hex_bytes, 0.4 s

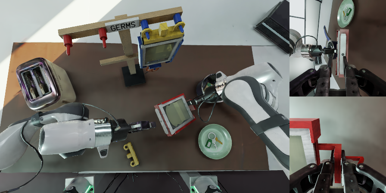R 259 654 64, -49 84 -23, 76 54 35, 12. L 37 501 -42, 87 48 7, -46 86 -21, 24. Camera 763, 2 99 15, 100 -2 0

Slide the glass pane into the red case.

8048017FE800800800FEE8087F9805800800800BB0
